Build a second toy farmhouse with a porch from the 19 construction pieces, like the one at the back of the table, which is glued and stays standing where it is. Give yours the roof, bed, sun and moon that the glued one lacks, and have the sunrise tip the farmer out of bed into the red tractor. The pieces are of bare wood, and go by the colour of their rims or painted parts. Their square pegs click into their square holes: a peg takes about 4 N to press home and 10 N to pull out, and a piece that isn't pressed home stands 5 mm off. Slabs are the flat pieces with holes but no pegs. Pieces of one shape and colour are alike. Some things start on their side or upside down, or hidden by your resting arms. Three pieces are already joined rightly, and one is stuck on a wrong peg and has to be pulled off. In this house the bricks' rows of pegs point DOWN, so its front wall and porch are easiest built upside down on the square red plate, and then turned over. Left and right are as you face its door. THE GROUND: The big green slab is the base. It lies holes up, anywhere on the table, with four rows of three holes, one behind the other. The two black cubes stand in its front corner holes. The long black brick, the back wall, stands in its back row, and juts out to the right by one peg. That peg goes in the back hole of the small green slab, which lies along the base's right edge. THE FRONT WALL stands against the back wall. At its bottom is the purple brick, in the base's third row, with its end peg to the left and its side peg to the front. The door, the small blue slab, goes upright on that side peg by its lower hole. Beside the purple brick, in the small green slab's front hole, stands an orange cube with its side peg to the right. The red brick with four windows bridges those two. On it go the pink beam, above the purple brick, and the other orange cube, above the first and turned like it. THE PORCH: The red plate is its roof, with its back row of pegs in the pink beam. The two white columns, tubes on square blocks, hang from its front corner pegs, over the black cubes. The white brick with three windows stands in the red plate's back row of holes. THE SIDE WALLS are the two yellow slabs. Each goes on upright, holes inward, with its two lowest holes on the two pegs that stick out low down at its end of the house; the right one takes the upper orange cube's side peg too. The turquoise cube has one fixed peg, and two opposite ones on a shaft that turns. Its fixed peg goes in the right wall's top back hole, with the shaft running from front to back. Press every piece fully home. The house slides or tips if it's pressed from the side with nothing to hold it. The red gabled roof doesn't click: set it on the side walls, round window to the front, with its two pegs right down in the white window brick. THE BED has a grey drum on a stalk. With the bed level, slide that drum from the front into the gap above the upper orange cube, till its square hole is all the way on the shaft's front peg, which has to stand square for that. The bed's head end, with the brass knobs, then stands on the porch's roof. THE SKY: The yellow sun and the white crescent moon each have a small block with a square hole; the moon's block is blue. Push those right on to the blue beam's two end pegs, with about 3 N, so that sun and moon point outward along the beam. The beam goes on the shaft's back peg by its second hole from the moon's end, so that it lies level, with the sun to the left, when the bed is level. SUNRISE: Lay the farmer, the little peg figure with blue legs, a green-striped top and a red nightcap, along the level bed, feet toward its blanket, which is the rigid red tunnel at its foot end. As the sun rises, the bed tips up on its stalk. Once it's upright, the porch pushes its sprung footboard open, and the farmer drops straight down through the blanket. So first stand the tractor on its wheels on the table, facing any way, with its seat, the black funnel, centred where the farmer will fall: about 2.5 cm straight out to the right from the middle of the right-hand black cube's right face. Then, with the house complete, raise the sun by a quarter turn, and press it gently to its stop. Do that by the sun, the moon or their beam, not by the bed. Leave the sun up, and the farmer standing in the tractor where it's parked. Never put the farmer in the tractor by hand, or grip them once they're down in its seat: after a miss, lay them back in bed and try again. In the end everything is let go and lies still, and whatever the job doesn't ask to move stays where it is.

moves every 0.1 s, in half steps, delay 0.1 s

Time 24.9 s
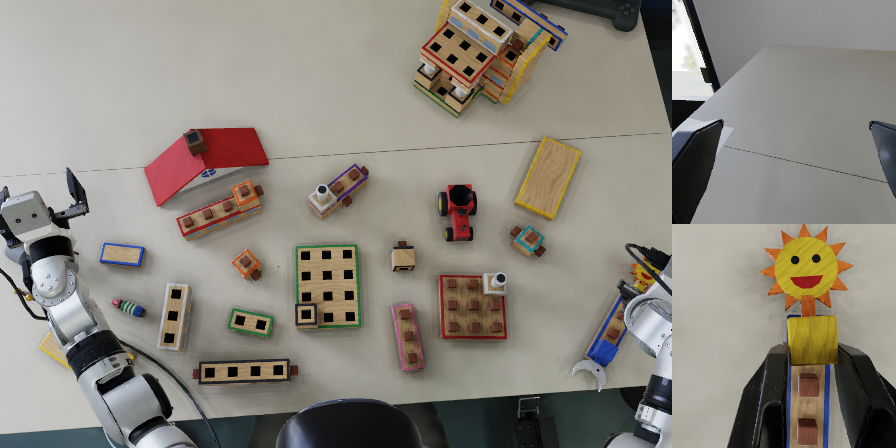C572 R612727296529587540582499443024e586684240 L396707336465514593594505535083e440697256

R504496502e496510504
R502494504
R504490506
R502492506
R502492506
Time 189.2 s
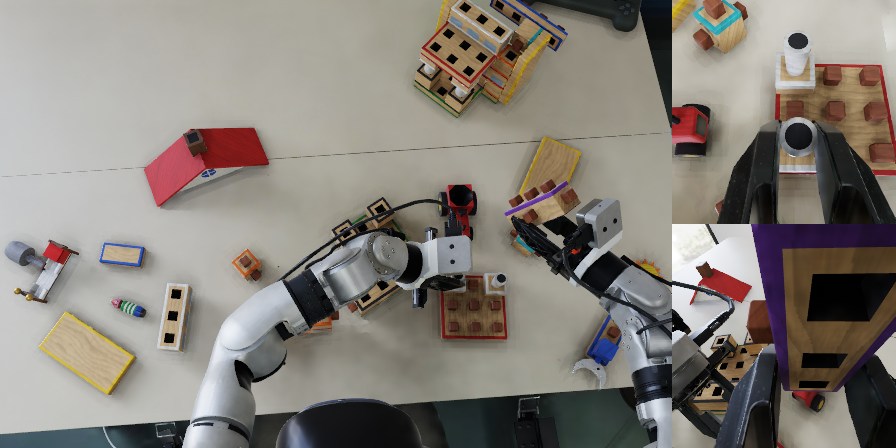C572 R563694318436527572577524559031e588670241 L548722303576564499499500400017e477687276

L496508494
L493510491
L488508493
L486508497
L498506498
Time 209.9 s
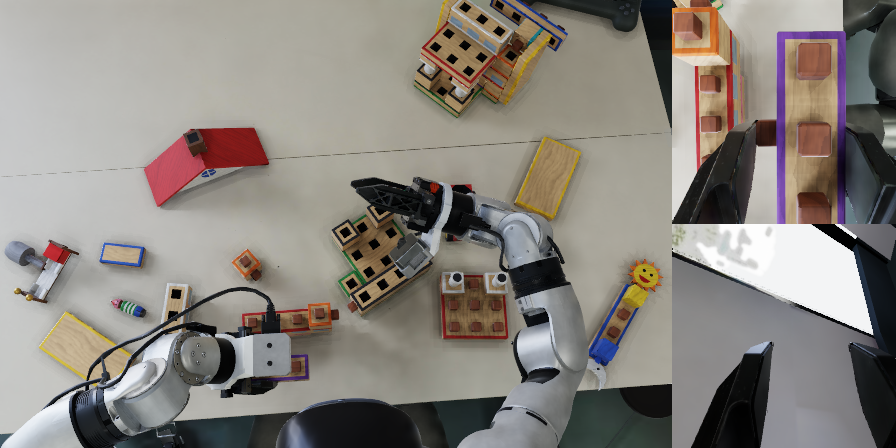C572 R508679321405475518511417446044e566687273 L482713272551586504506501400042e425673244

hold
hold
hold
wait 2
L498502524
L495506546
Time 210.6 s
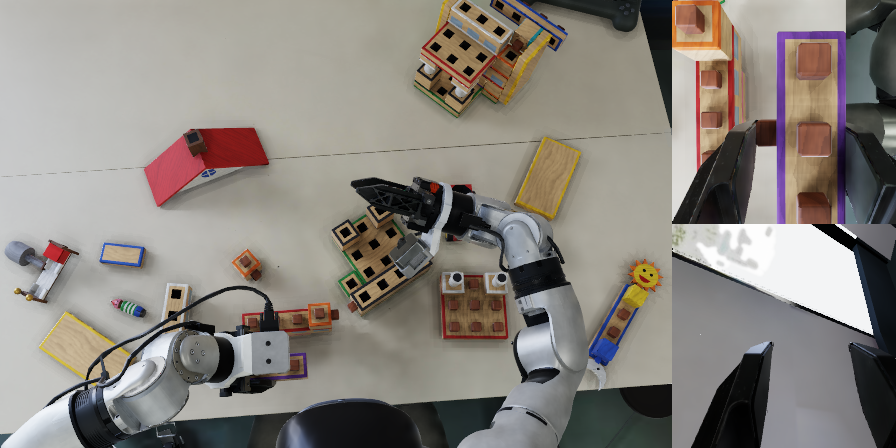C572 R508679321405475518511417446044e566687273 L481713272550586503506500400042e425673244

L493508566
L491512564500498500490
L493508544
L493508536
L496504534
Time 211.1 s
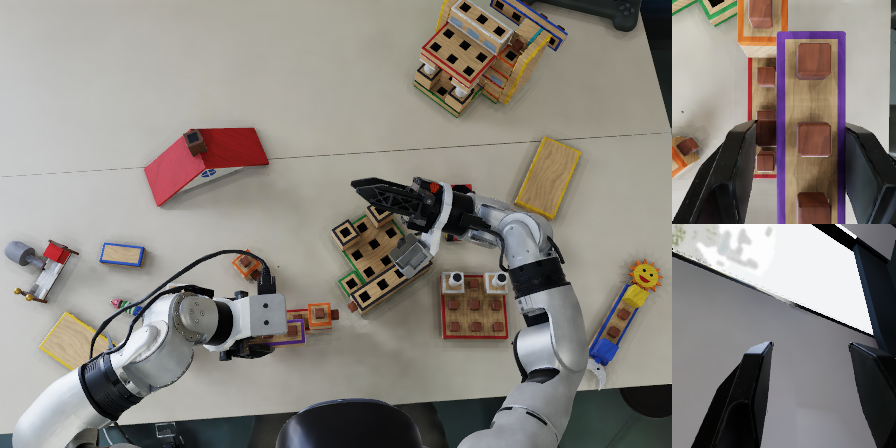C572 R508679321405475518511417446044e566687273 L480715283551586504508500400042e427676250

L497502538
L498502532
L500500522
L505502512
L508504507
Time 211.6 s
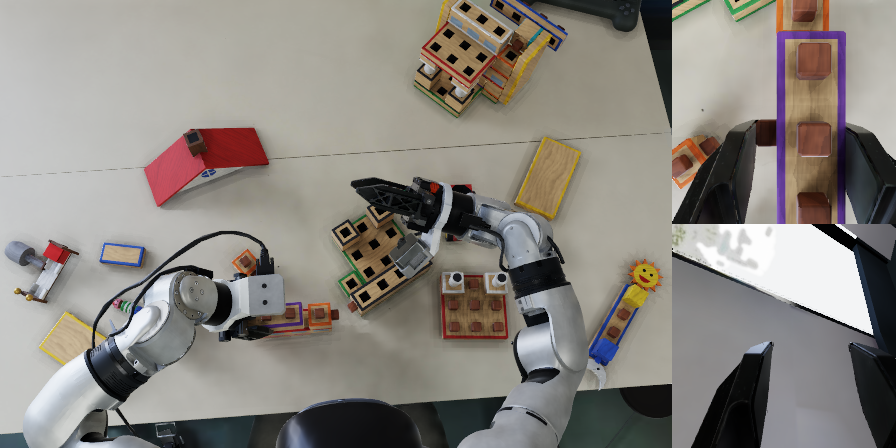C572 R508679321405475518511417446044e566687273 L480716289550586503508499400042e429677253

L510506505
L512508505
L508508505
L504506502
L502504502
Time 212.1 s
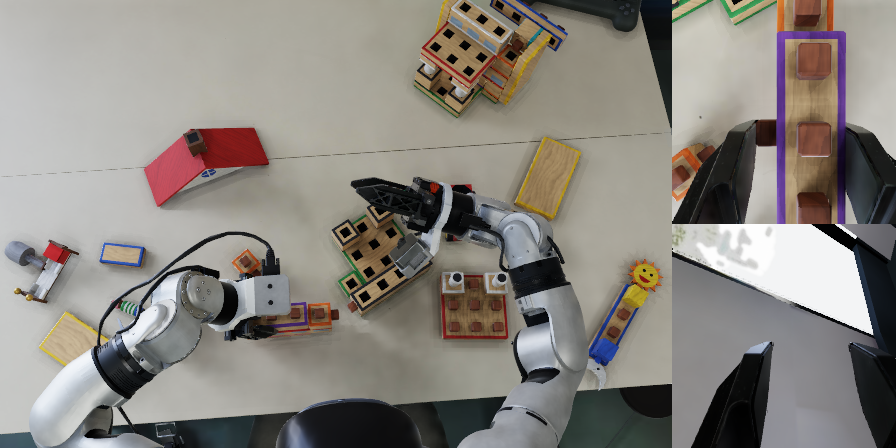C572 R508679321405475518511417446044e566687273 L481718289551586503508499400042e430678254

L504504502
L504502502
L504500502
L504498502
L504498502
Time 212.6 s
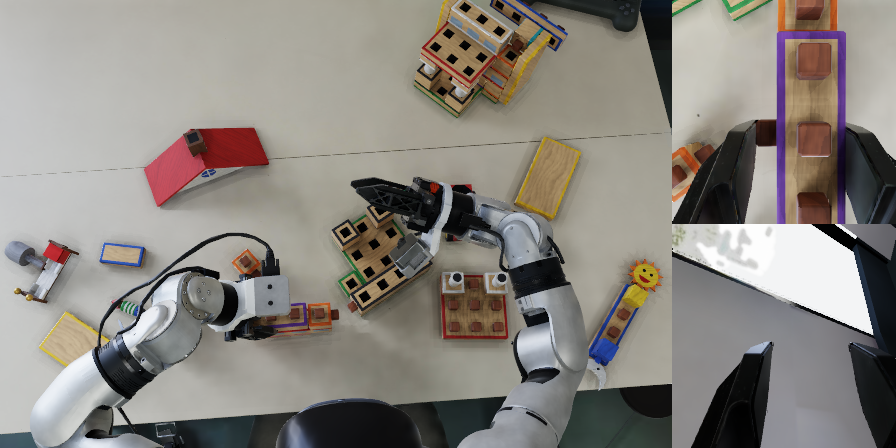C572 R508679321405475518511417446044e566687273 L481719289550586504508500400042e430679254

L504498502
L504498502
L502496502
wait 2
L502500502
L502502500
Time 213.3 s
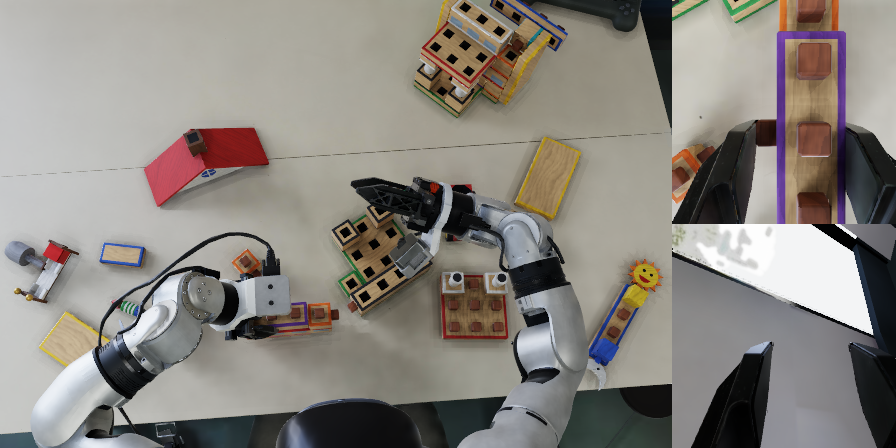C572 R508679321405475518511417446044e566687273 L481719290551586504507500400042e430679254

L500504500
L500504500
L500504500
L500506500
L496506498
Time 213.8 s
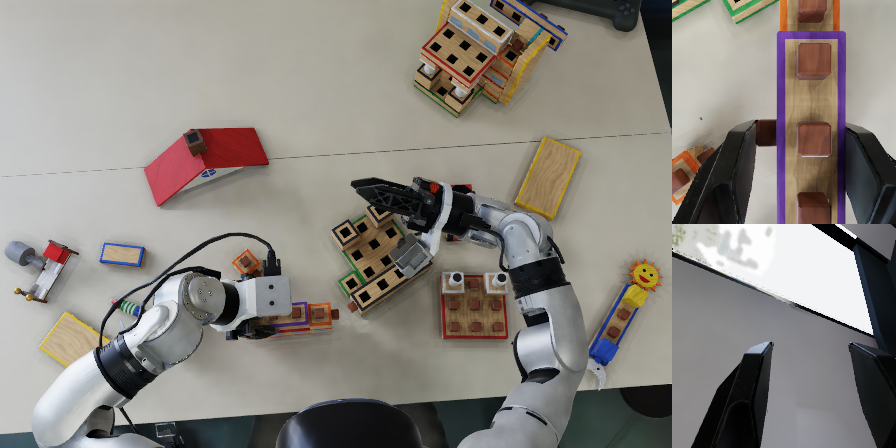C572 R508679321405475518511417446044e566687273 L481719290551586504507501400042e430679254

L492504497
L498504500
L502506500
L502506496
L503506490
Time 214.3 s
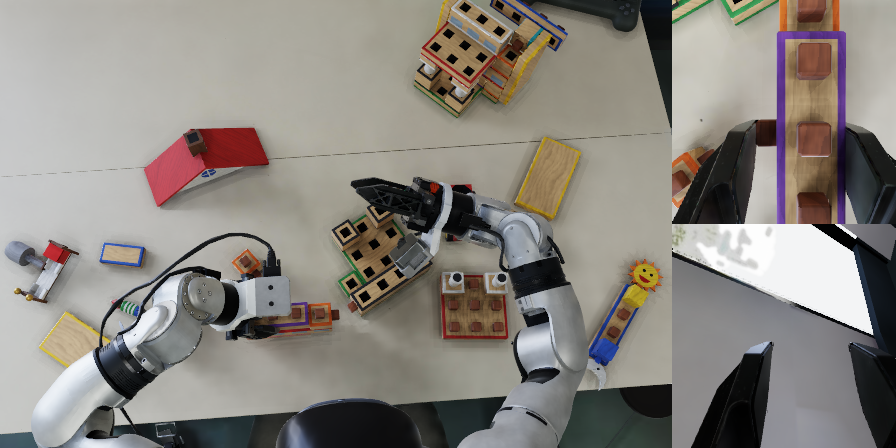C572 R508679321405475518511417446044e566687273 L481719290551586504507501400042e430679254

L497506490
L491508489
L492510493
L496512500
L496520496494498504490
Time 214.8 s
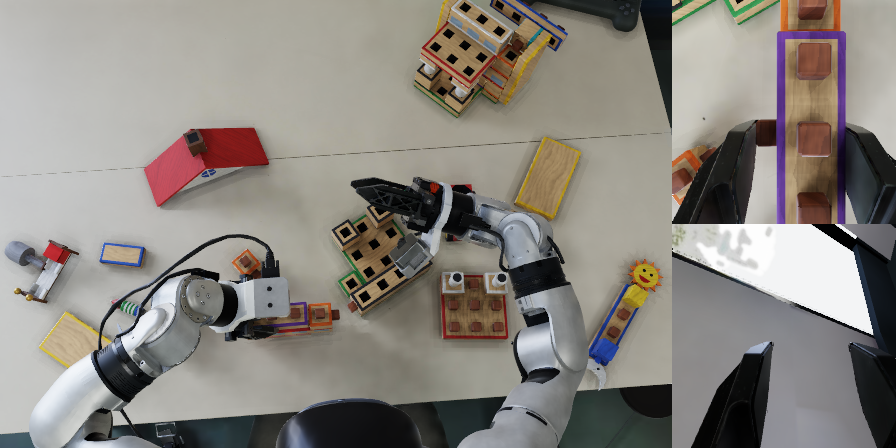C572 R508679321405475518511417446044e566687273 L481719290551586506507503400042e429679253

L497524492492498505490
L495530490492496505490
L493534487490494505490
L491538485488494505490
L489544481485494507490
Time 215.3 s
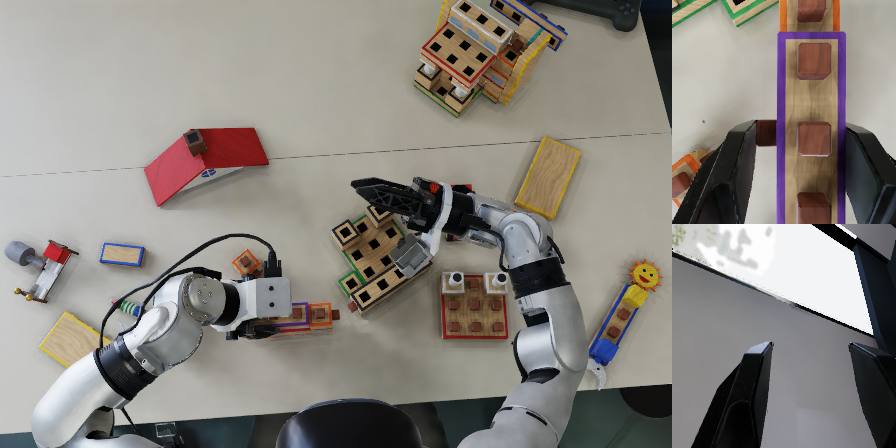C572 R508679321405475518511417446044e566687273 L482719290551586505506503400042e430679253

L488548479485494507490
L486550479483492509490
L486550479483492509490
L488550479483492509490
L495532490492496505490
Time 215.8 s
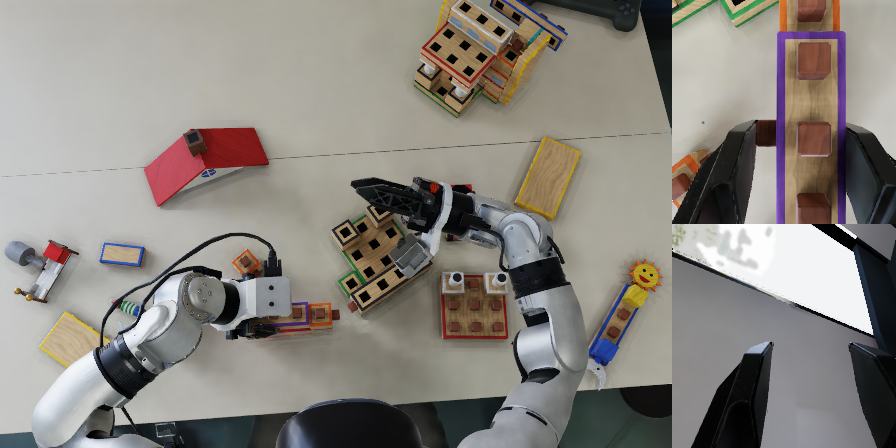C572 R508679321405475518511417446044e566687273 L482720290552586504505502400042e430679254

L502514500500498502490
L500514500
L500518496
L500518496
L498520496
L498520496
L498520496
L498520496
L498520496
L498520496
L498520496
L498520496
L498520496
L498520496
L498512496
L500506496498498502490
L500498498
L500492500500498500490
